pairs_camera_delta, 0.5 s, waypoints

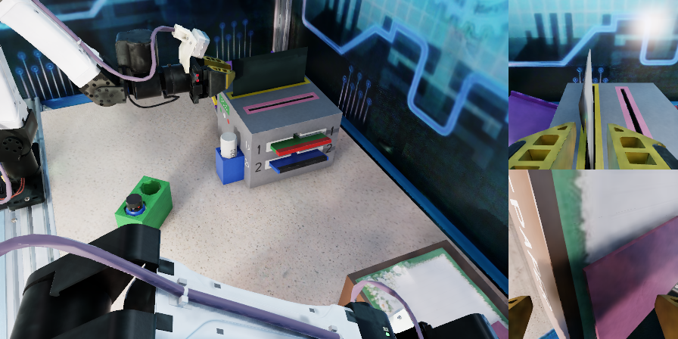R 238 288 534, 56 48 68, 77 -61 -20, 91. L -55 -201 886, 93 -21 32, 38 63 -68, 21. Camera 658, 3 -74 -67

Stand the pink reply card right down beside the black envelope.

R: position x=-8 y=+19 z=+16 rotation rx=-0.3 ry=-0.9 rz=+1.8 grip=+1 | L: position x=-79 y=-19 z=-25 rotation rx=+0.8 ry=-2.1 rz=+12.3 grip=+17
